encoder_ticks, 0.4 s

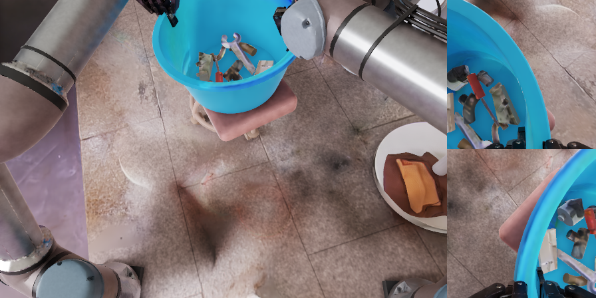R joints -50 -99 -85 -74 93 61, 548 -86 339, 14 17 -98, 33 92 21, 14. L joints 71 -65 60 -84 -102 0, 659 234 338, -7 -19 -98, 32 92 -21, 17. Camera -2 -11 874, 45 13 -88, 6 -99 -11
1480,923,1083,1208,3104,2738,14,2851,1312,2728,1088,891,2053,17

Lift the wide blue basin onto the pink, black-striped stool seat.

1480,922,1095,1196,3103,2738,75,2851,1316,2710,1103,891,2053,75
